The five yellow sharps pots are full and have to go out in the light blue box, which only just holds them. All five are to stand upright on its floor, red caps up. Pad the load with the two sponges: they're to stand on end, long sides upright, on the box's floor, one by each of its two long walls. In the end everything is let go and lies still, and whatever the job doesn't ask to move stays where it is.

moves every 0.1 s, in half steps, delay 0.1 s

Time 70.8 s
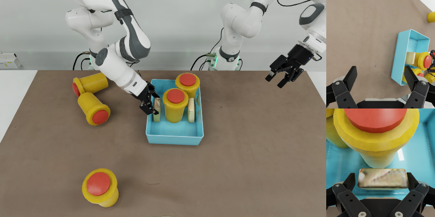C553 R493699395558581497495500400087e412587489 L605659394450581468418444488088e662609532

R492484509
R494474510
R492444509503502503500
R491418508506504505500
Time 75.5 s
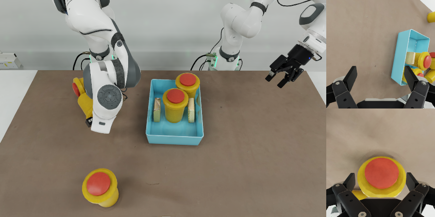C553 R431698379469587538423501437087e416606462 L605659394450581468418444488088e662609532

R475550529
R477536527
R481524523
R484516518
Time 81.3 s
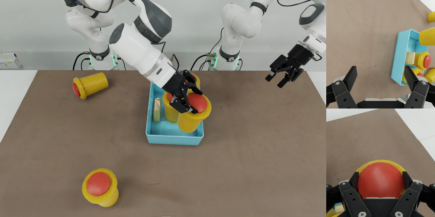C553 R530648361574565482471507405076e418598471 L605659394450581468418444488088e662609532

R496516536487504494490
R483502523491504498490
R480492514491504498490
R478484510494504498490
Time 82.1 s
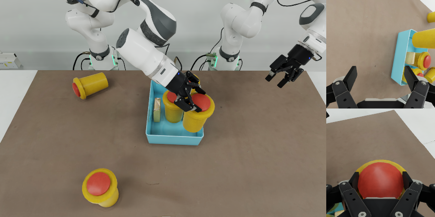C553 R533652365576562479471504404076e419596474 L605659394450581468418444488088e662609532

R484492513
R489500509
R495504503
R501506498
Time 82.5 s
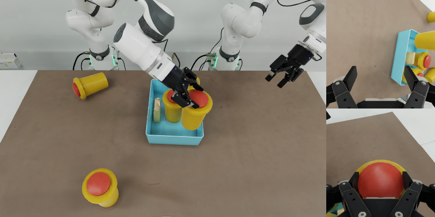C553 R531650367576561477470502405076e417594477 L605659394450581468418444488088e662609532

R502504494
R504502493
R504500493
R505500494
R505500494
R507500495
R507500495
R507500495
R507498495
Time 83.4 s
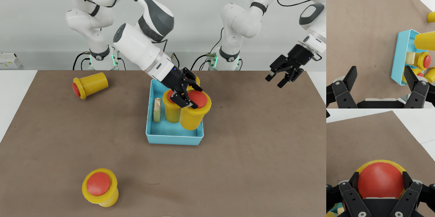C553 R530651367575562477470502405076e417594477 L605659394450581468418444488088e662609532

R507496495
R507496495
R505498497
R504498501
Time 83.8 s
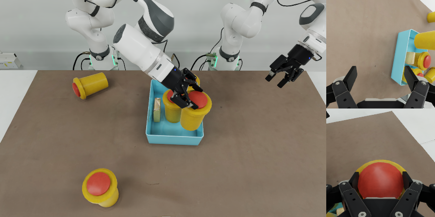C553 R531651366576561477469502405076e417594477 L605659394450581468418444488088e662609532

hold
hold
hold
hold
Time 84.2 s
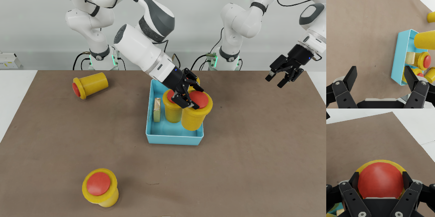C553 R531651366576561477470502405076e418595476 L605659394450581468418444488088e662609532

hold
R497510500
R496520502
R494546500
R493568502
R493588502499500504490
R492598503
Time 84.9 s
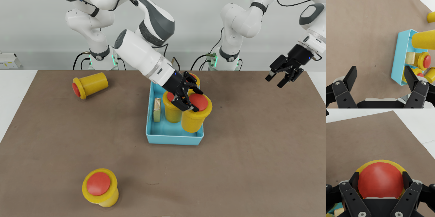C553 R531656366576561478471503404076e418596475 L605659394450581468418444488088e662609532

R495594506
R495586509
R495576509
R495568509
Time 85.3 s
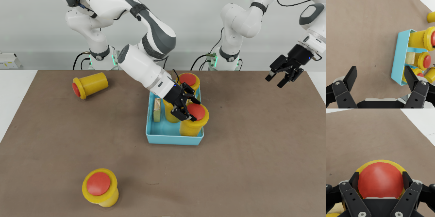C553 R531670365575562478471502404076e419599471 L605659394450581468418444488088e662609532

R489552509498502499490
R485538511497502497490
R481526513495502496490
R477518515495502496490
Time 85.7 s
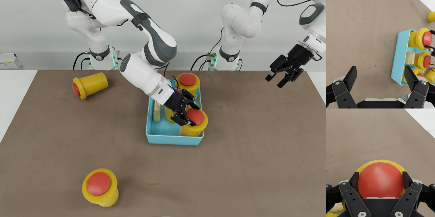C553 R531678365576561478471502404076e420601468 L605659394450581468418444488088e662609532

R478514513
R478518513
R481516513
R484514510
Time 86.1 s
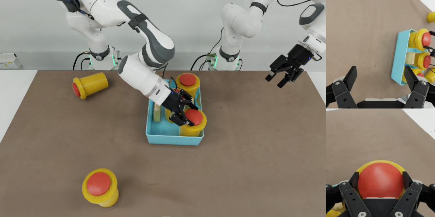C553 R531679366578559477471501404076e418601468 L605659394450581468418444488088e662609532

R484514510
R484514510
R484514510
R484514510
R484514510
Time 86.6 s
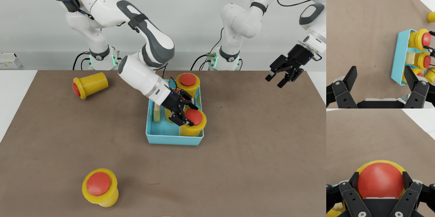C553 R530679366578559477470501405076e418601468 L605659394450581468418444488088e662609532

R487512510
R488512508
R489512507
R492510506
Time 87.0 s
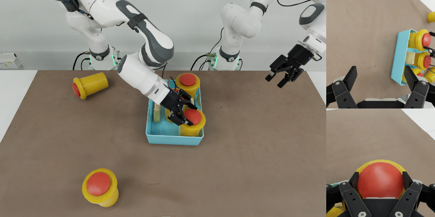C553 R529679367577559476470500405076e417600468 L605659394450581468418444488088e662609532

R495510503
R497508503
R499508502
R502508501
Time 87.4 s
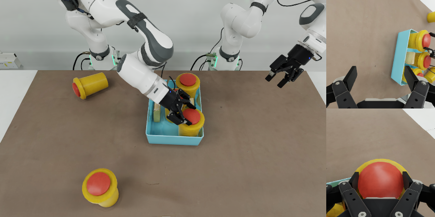C553 R528680367577559476470500405076e417600469 L605659394450581468418444488088e662609532

R502506501
R502506501
R503506500
R503506500
R503506500
R503506500
R503506500
R503506500500500500514
R503506500500500500512
R503506500500500500512
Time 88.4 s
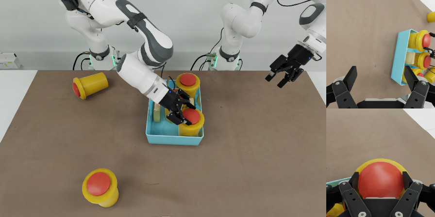C553 R528680367577560476470500405078e417600469 L605659394450581468418444488088e662609532

R504504501500500500508
R507496498
R507496498
R507496498
R507496498
R507496498
R507498498
R507498498
R507486498
R507474498
R493452486504504501500
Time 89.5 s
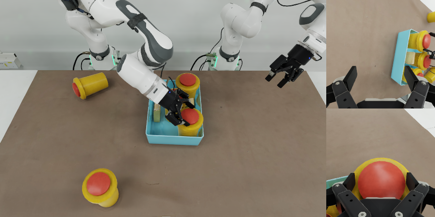C553 R528681368576560475470499405088e417600469 L605659394450581468418444488088e662609532

R478430473507508504500
R442424448515518510500
R411428429521526513500
R393444419525536516500
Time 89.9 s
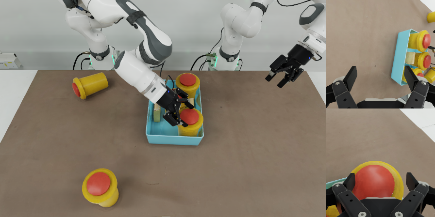C553 R524675363573563474465502406088e417599470 L605659394450581468418444488088e662609532

R387460414527542521500
R393474416527548521500
R399480419526552519500
R403482420524554518500
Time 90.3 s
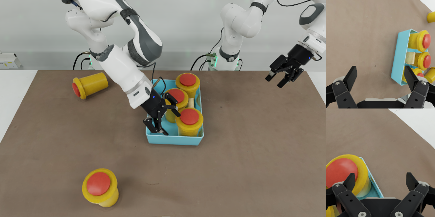C553 R506671349561573468445509417087e417597472 L605659394450581468418444488088e662609532

R403486420521556518500
R402488414518560518500
R401492410517562517500
R402496406513566516500
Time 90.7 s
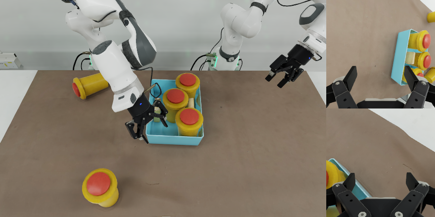C553 R491670339544581461423511437087e418599471 L605659394450581468418444488088e662609532

R399498403508568515500
R394500399505568515500
R390500395501570514500
R384498390497570513500
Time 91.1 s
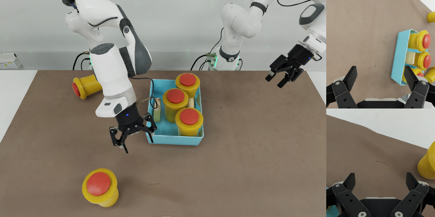C553 R476671326524586454406508466087e421603467 L605659394450581468418444488088e662609532

R376498386494570513500
R378498388490564512500
R381496390488558511500
R394496402489548509500
